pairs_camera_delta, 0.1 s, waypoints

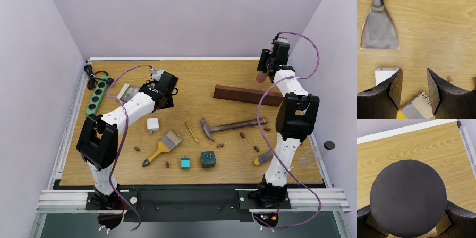R 431 -258 1080, 21 -45 87, 97 20 -13, 54. L -70 -71 998, -5 -19 98, 98 -17 2, 37. Camera 942, 0 -50 -87

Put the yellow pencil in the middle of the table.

R: position x=-1 y=-7 z=-12 rotation rx=+1.6 ry=+0.2 rz=-0.1 grip=-41 | L: position x=+110 y=+79 z=-23 rotation rx=-16.1 ry=-6.7 rz=-13.3 grip=-1
